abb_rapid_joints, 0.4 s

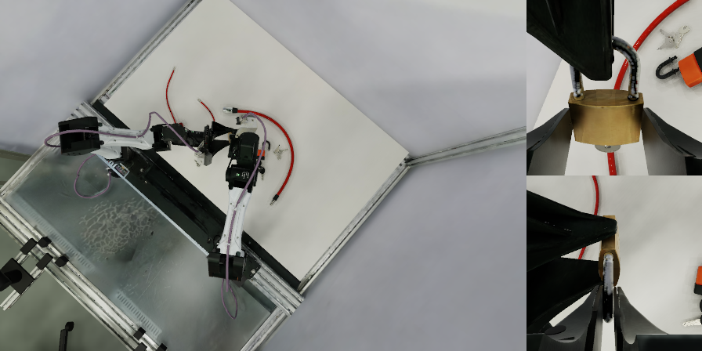R joints 32 93 81 -34 -23 4, 321 -25 214, 34 66 -67, 67 -67 -32, 6. L joints -41 88 34 47 13 43, 324 6 177, 59 -80 -13, -64 -36 -68, 48. Camera 235 -235 1277, 6 5 -100, 66 -75 0
T_ROB_R: MoveAbsJ [32.2,93.1,80.6,-33.7,-22.5,4.4], vmax, fine, tool0;
T_ROB_R: g_MoveTo 6.4;
T_ROB_L: MoveAbsJ [-41.1,88.4,33.7,46.7,12.8,43.3], vmax, fine, tool0;
T_ROB_L: g_MoveTo 48.3;

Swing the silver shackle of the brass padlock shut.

T_ROB_R: MoveAbsJ [33.2,96.2,80.5,-30.3,-22.4,5.1], vmax, fine, tool0;
T_ROB_R: g_MoveTo 0.0;
T_ROB_L: MoveAbsJ [-41.1,88.5,34.0,46.5,12.8,43.1], vmax, fine, tool0;
T_ROB_L: g_MoveTo 4.8;
